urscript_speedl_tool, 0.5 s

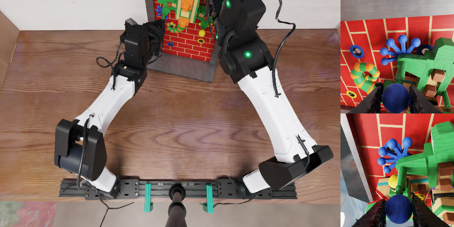R 102 349 486, -11 -7 99, 9 99 8, 23. L -37 570 521, 35 20 91, 15 -98 15, 23. Camera 873, -1 94 34, 100 1 0

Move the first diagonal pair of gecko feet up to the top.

speedl(in_tool([0.000, -0.003, 0.001, -0.01, 0.01, 0.00]), a=5) # right
rq_move(222) # right
speedl(in_tool([-0.002, 0.007, 0.000, 0.01, 0.01, 0.00]), a=5) # left
rq_move(221) # left
